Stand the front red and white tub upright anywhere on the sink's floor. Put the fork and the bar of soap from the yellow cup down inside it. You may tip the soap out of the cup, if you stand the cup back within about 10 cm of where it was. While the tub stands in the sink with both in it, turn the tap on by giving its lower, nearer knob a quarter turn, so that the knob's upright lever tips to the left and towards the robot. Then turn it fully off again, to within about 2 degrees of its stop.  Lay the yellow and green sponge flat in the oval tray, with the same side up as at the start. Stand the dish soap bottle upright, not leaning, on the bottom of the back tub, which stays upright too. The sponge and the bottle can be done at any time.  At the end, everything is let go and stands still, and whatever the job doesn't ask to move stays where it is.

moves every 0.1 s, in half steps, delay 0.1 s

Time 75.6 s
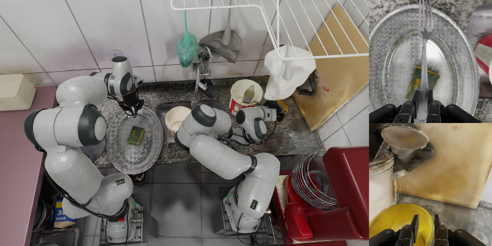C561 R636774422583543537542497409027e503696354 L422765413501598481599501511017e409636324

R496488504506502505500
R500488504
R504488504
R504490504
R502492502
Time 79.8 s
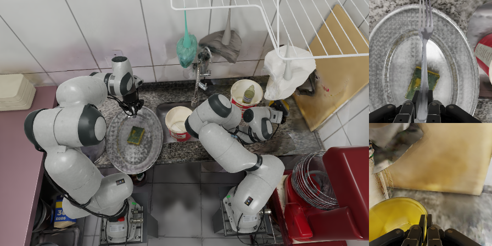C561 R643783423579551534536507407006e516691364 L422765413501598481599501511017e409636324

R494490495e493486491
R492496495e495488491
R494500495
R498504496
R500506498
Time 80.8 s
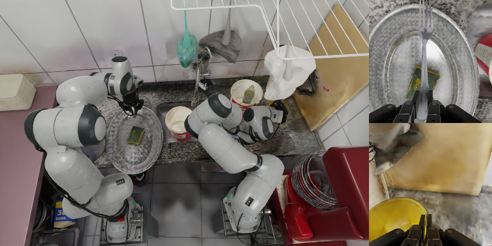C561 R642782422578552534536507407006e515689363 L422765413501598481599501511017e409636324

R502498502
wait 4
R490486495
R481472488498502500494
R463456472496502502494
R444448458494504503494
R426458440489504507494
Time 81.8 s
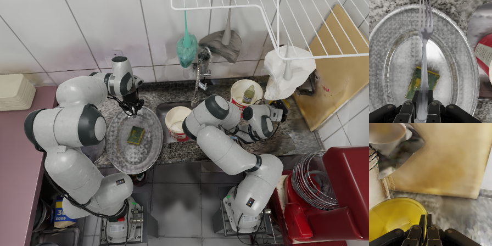C561 R640776422580550533535505407006e511687358 L422765413501598481599501511017e409636324

R415474427485504510494
R429490432487504511494
R431498428485502512494
R433502427483504512494
R435502427483504512494
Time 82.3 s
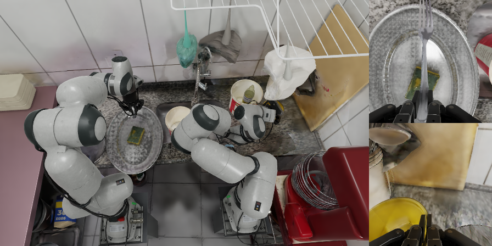C561 R627772412579555527532500405006e501679341 L422765413501598481599501511017e409636324

R429500428483502512494
R429498430485500512494
R436496435485500512494
R457500449489500511494
R462504460489498511494
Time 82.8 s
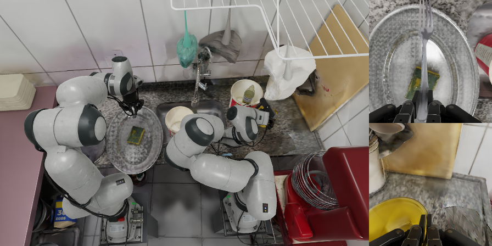C561 R615770402578559522531494405006e496673325 L422765413501598481599501511017e409636324

R467508466491498511494
R469508471491498509494
R471508473491498509494
R472508475491498509494
R476508475491498509494
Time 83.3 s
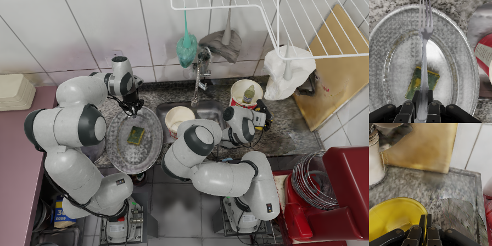C561 R610769399576561521531493405006e495670316 L422765413501598481599501511017e409636324

R478508478491498507494
R478510478491498507494e503488474
R480510478491498507494
R486510482493498507494
R492508485493498505494
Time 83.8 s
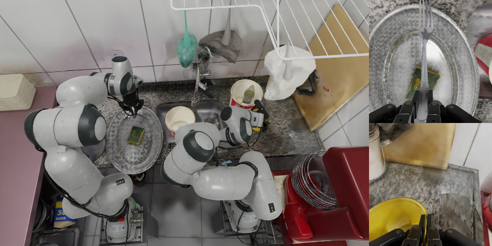C561 R606769398575563520532492406006e495669311 L422765413501598481599501511017e409636324

R497508486493500505494
R499510486493500505494
R499510488495498506494
R499510490495498506494
R499510490496498504494
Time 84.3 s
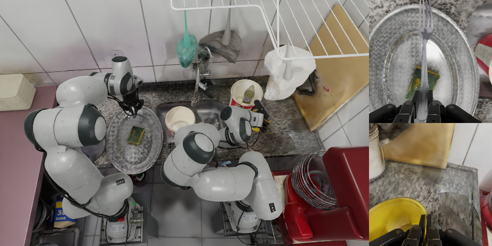C561 R606769397575564519531491405006e495669310 L422765413501598481599501511017e409636324

R497510494
R498506496
R498504500
hold
hold
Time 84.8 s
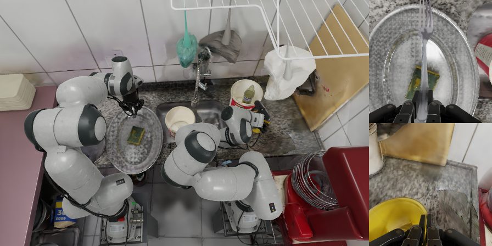C561 R606770396573566518532490406006e495668310 L422765413501598481599501511017e409636324

hold
hold
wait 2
R502498502
R502498502473474493494
R502498502445450486494
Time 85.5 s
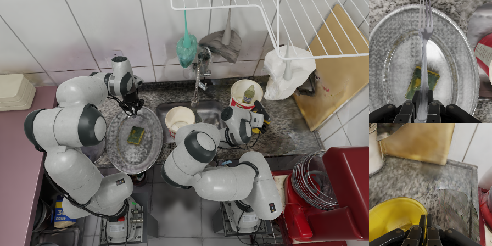C561 R605770396573566518534487407006e496667310 L422765413501598481599501511017e409636324

R504498502422430480494
R504496502412422479494
R504498500408418480494
R502500498403416482494
R500504498403416482494
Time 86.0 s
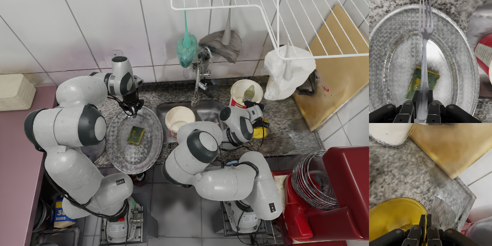C561 R606769396575563518563439452006e497665310 L422765413501598481599501511017e409636324

R500504498403416482494
R500506498403414482494
R502504498401414482494
R496520504423440482494
R489532509446464482494
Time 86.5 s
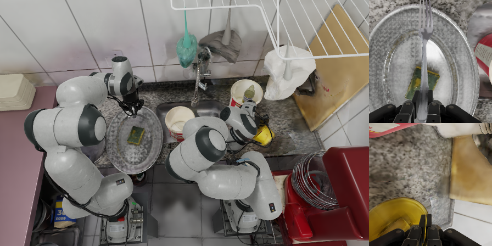C561 R606770396575564518558424528006e501661312 L422765413501598481599501511017e409636324

R489530513467482484494
R490526519476490479494
R494518521478492476494
R500510522483494474494
R502502522483494472494
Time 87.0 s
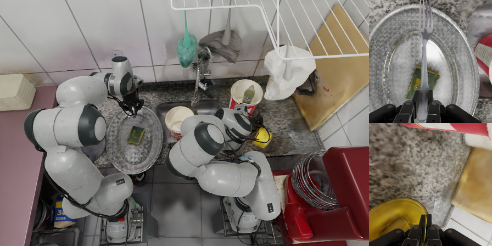C561 R601777397578561514549426546006e499663315 L422765413501598481599501511017e409636324

R504496523485496472494
R502494522485496472494
R499490524483496470494
R499488526483494468494
R501486526485494470494
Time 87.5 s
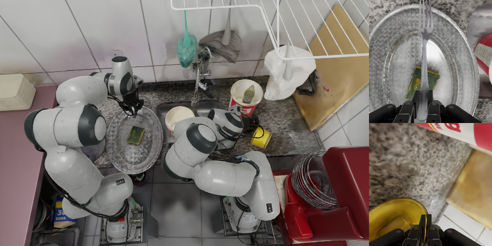C561 R599779398585552510539426554006e496669316 L422765413501598481599501511017e409636324

R506486523490496477494
R510484519494496483494
R512484517497498488494
R510484515497498492494
R509486513499500492494
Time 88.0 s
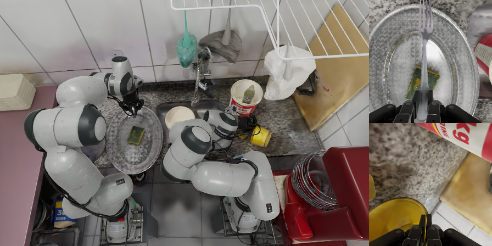C561 R599779399588546510532425558006e493673317 L422765413501598481599501511017e409636324

R507490511499500494494
R505492509
R502496504
hold
hold
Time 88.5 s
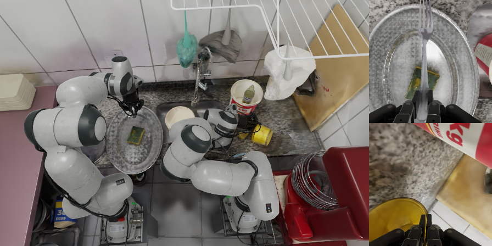C561 R600777401589544510530425559006e493674318 L422765413501598481599501511017e409636324

hold
hold
R511472493
R522444486502500502494
R540426482505500509494
R551422475506500515494
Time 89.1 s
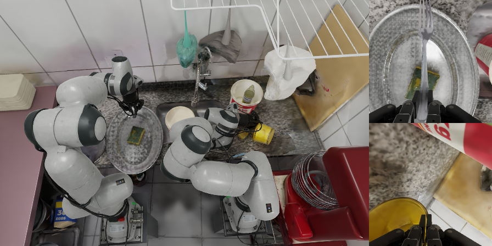C561 R603771402590542510529423557006e494673316 L422765413501598481599501511017e409636324

R535454476538516520494
R517486476568532525494
R498510482592544526494
R491512487604550523494
R495508493611554518494
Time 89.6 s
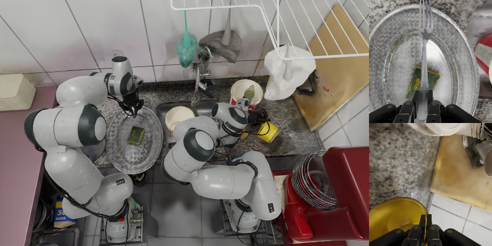C561 R607765399587548509546413515006e494671312 L422765413501598481599501511017e409636324

R499502494615556514494
R504498496615558512494
R506496499616558510494
R508494499616558510494
R508492499616558508494
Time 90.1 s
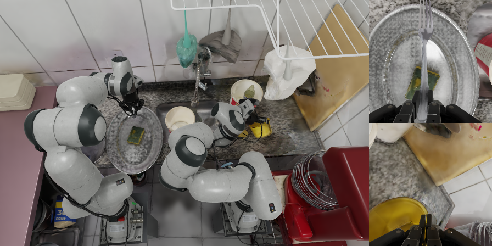C561 R606766399586550509544435438006e490678309 L422765413501598481599501511017e409636324

R508490501582540505494
R508490501550520501494
R506490501524508499494
R504494498512502501494
R502496498508500501494
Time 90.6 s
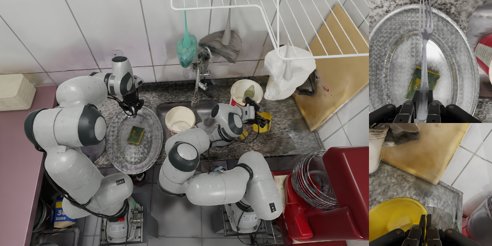C561 R607765399587547510531461413006e487685307 L422765413501598481599501511017e409636324

hold
hold
R502498498
hold
hold
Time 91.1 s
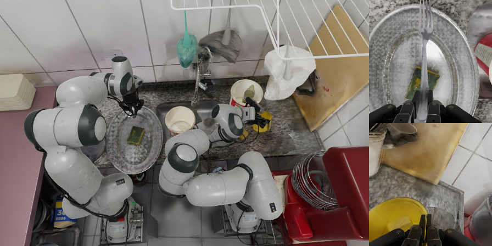C561 R607765399587548511531464412006e486686306 L422765413501598481599501511017e409636324

hold
hold
hold
hold
R525514513510504505494
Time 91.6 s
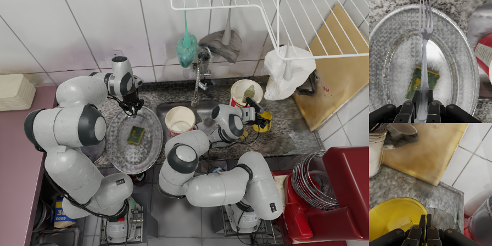C561 R607765398587547512531464412006e486686308 L422765413501598481599501511017e409636324

R548526525521510508494
R554528526521512508494
R567536535527516509494
R567542549533518512494
R549538545529516511494
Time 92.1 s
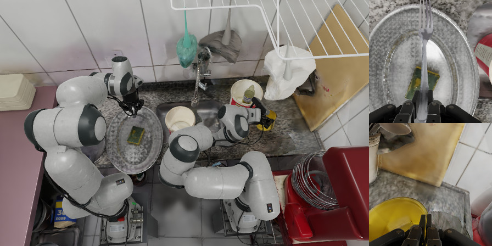C561 R616769402586549514529476407006e488687319 L422765413501598481599501511017e409636324

R551542552531516511494
R550544558535516514494
R554542564539516514494
R556538562539516514494
R543528551531514513494
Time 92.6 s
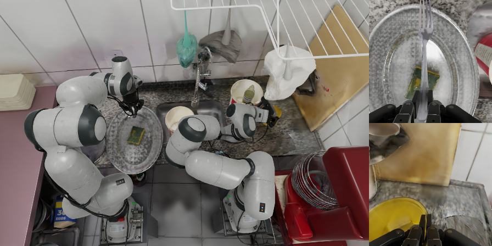C561 R627775410584552517522496402006e494689337 L422765413501598481599501511017e409636324

R531528546527512511494
R520530540523510510494
R512530537521508510494
R513528534519508510494
R511524529515506508494
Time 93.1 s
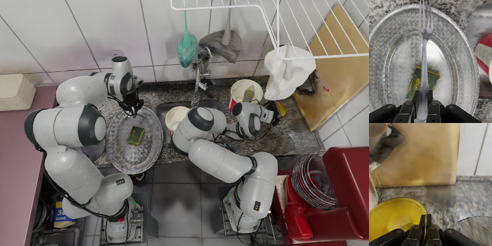C561 R632779414583553518517507402006e500690347 L422765413501598481599501511017e409636324

R507524525514506505494
R504524523512504505494
R502524522510504505494
R502522522510502503494
R502516522510502503494
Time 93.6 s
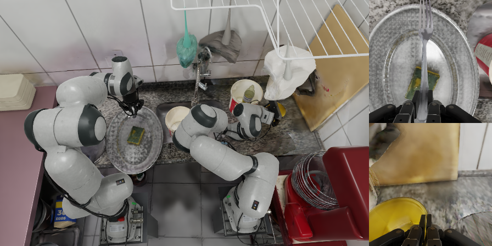C561 R633783415582554519516510402006e502691351 L422765413501598481599501511017e409636324

R502510520510502503494
R502506520508504503494
R500506520508504503494
R500506520508504503494
R500506518508504503521
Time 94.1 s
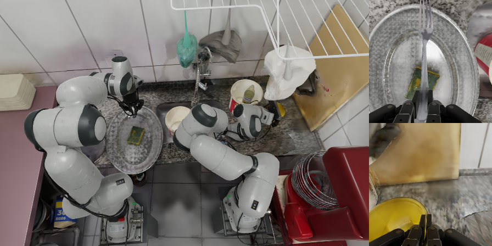C561 R633784416582554520516511402006e503692352 L422765413501598481599501511017e409636324

R503504514506504503521
R503502508504502502521
R502502504502502500512
hold
hold
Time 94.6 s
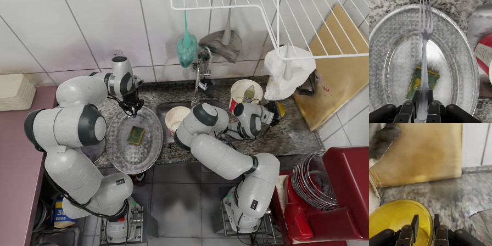C561 R634784418582554520514515402027e503693353 L422765413501598481599501511017e409636324

hold
hold
hold
hold
hold
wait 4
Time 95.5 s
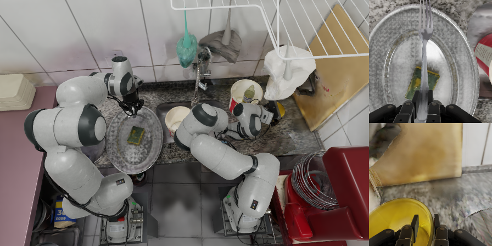C561 R633785418582554520514514402027e503693353 L422765413501598481599501511017e409636324

hold
R502496498
R502496498
R502496498
R502496498
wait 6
R488476497
R480452496
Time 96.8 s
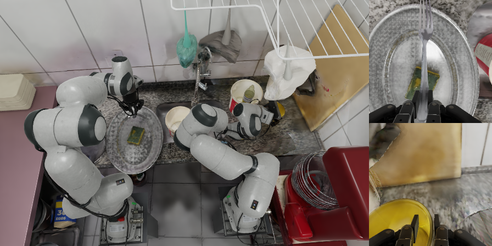C561 R634784418582554520514514402027e502693351 L422765413501598481599501511017e409636324

R461448488496496504500
R442460480493494507500
R433476467482490516500
R432484457476488522500
R433488453471484525500
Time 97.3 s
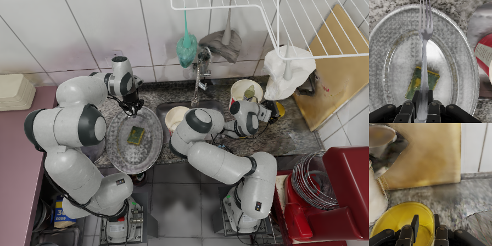C561 R626775416582554521517511402027e498686341 L422765413501598481599501511017e409636324

R431494452469482529500
R418502453470480533500
R406510454470476533500
R394516457472474535500
R388520460472470537500
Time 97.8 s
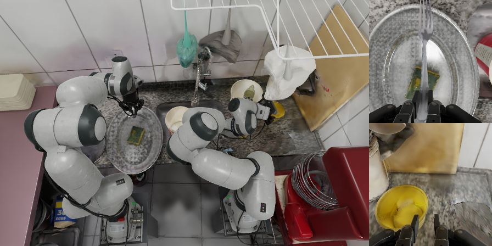C561 R613771410572566520527500404027e500669329 L422765413501598481599501511017e409636324

R411522466479476532500
R412526473478474534518
R410528476476470536518
R429524482481476530516
R422530480483472532522
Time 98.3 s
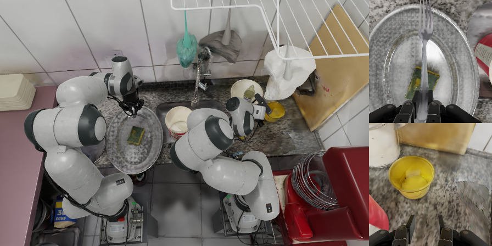C561 R598772406558578522541495409046e508655317 L422765413501598481599501511017e409636324

R420536475485472531515
R422536476485472529512
R426536474489474527509
R436532477493476523505
R448528480496478520500
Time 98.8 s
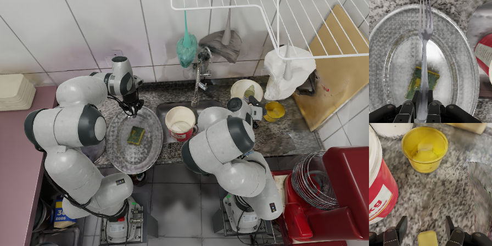C561 R586776402544587523553495415066e518645313 L422765413501598481599501511017e409636324

R456524483498480516500
R463520488499482512500
R469518491499484510500
R475514493499486510500
R476512495501486508500
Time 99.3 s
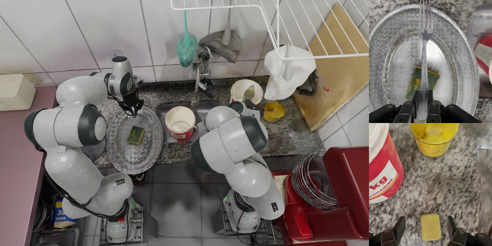C561 R580779399537590524559497419066e524641312 L422765413501598481599501511017e409636324

R476512495501486508500e531484509
R478512496501488508500
R482508498501490506500
R486506501501492506500
R490504501502494504500
